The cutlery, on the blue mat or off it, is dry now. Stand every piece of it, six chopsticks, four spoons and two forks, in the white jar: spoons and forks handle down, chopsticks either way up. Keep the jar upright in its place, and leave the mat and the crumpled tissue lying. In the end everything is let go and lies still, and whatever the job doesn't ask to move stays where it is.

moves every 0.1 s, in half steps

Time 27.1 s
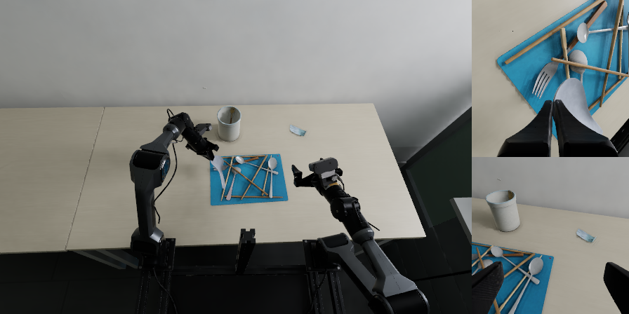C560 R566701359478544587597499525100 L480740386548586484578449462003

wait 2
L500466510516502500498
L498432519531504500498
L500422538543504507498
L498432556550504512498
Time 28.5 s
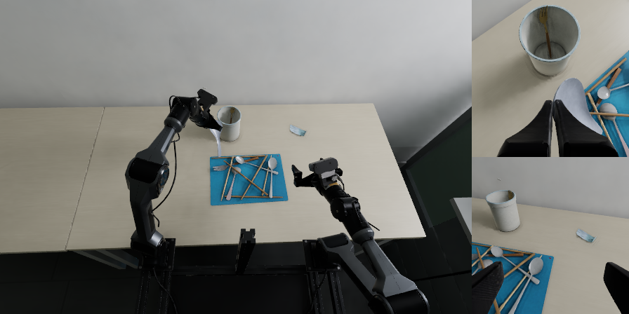C560 R566701359478544587597499525100 L480710409531587538580498440003

L527398574556500504498
L528396573557500503498
L533402574558502499498
L539408576558502496498
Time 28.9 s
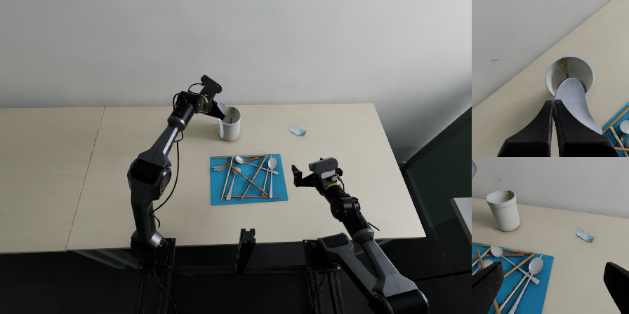C560 R566701359478544587597499525100 L483696420528574561580517442003

L544438582554502490498
L547472588550502487498
L539498576537502486498
L532534552523502491498
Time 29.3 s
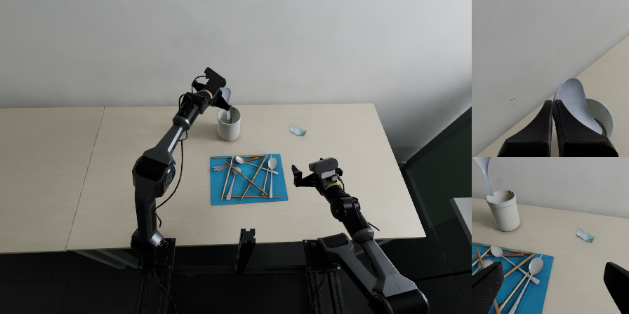C560 R566701359478544587597499525100 L488690433532553578581528448003

L524562530512502495498
L521580522507502498498
L519560515
L518560510505502497498
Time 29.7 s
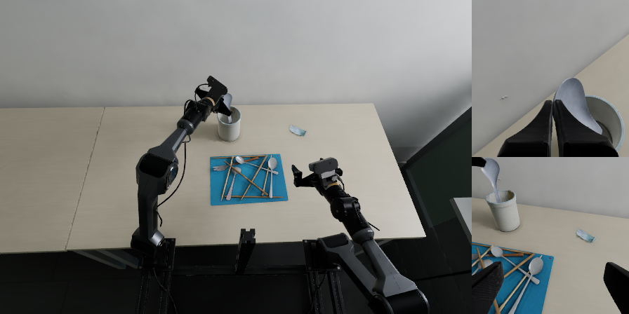C560 R566701359478544587597499525100 L489701435532552579581528448003

L516564506507502498498
L517572504507502498498
L517562504505502497498
L517554504505504497498
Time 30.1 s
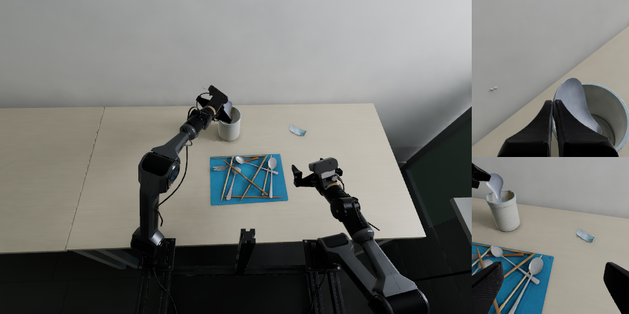C560 R566701359478544587597499525100 L489712435532552579581529448003

L516544503505504497498
L516538503505504497498
L516534503505502497498
L515530504505502497498
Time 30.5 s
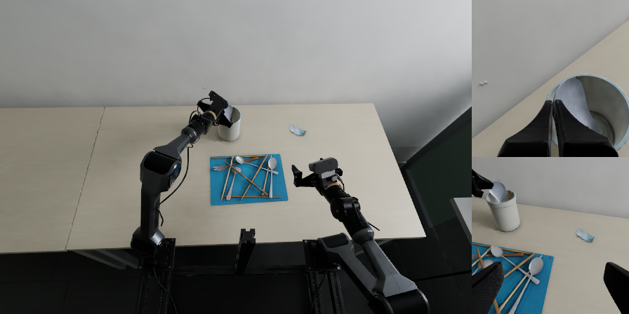C560 R566701359478544587597499525100 L490718435533552579581528448003

L513524503505502497498
L514522501505502497498
L514520501505502497498
L514520501
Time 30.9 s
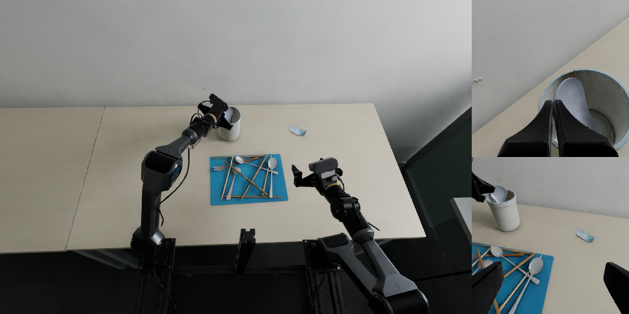C560 R566701359478544587597499525100 L490721435533552579581528448003

L513520503
L512514502
L512508502
L510504503
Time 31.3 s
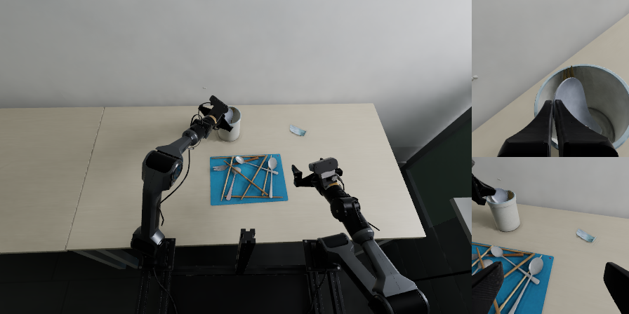C560 R566701359478544587597499525100 L490724435534552579580528447003

L510502503
L510502503
L510502503
L509502502
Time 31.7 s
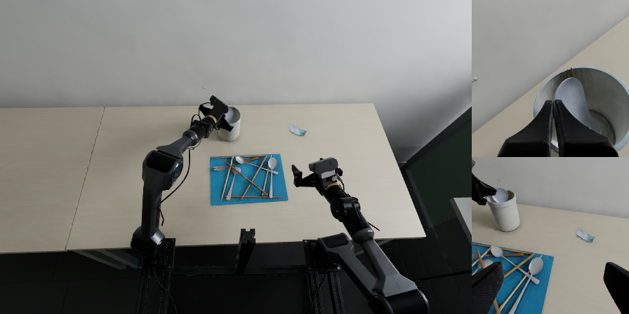C560 R566701359478544587597499525100 L491724435535550579580528448003

L507502501
L506502499
L503500500
hold
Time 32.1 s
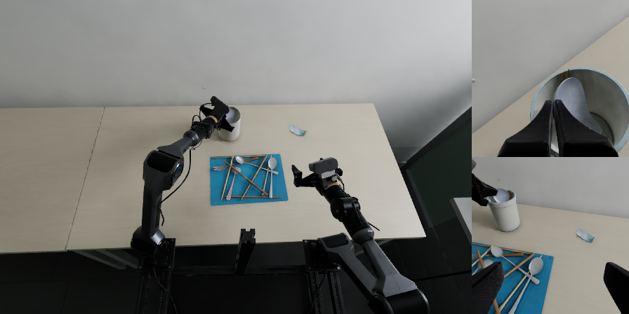C560 R566701359478544587597499525100 L492724435535549580580528448003

hold
hold
hold
L500498500500500500523
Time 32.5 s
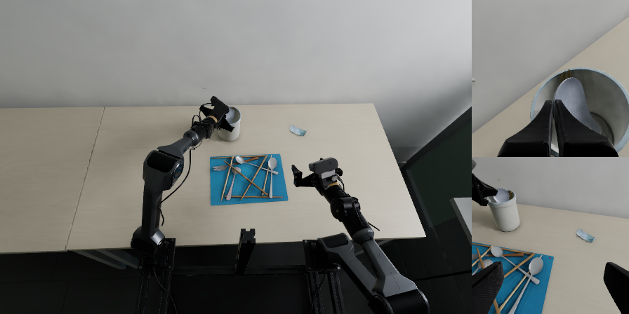C560 R566701359478544587597499525100 L492724435535549580581528448006

L500498500500500500523
L495490488500500500515
L489482475
L480472455495496496500
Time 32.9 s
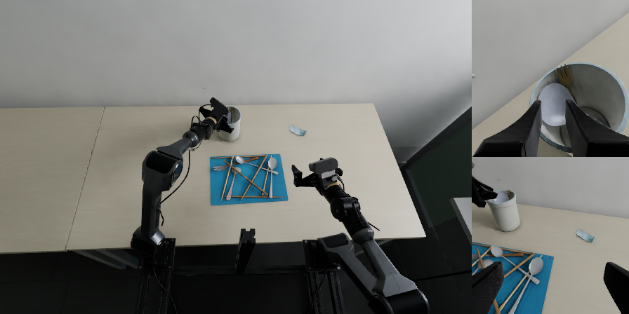C560 R566701359478544587597499525100 L491724433534551579580527447024

L474462443494494492500
L471466432483488486500
L467478424474482478500
L479498428465478476500
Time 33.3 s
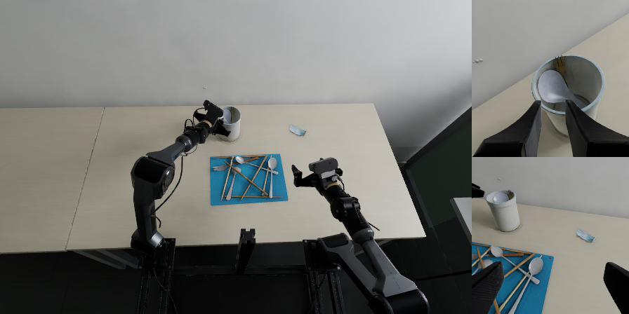C560 R566701359478544587597499525100 L487719422534554577586516451024

L490512437461476475500
L505522447461478478500
L514526452460480480500
L521528455460478480500
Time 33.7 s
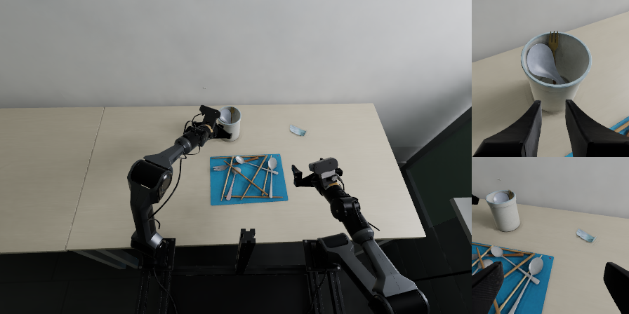C560 R566701359478544587597499525100 L488723414533565568592495461024

L524524458460478480500
L530522460461474481500
L529524462461474484500
L530530460460472485500
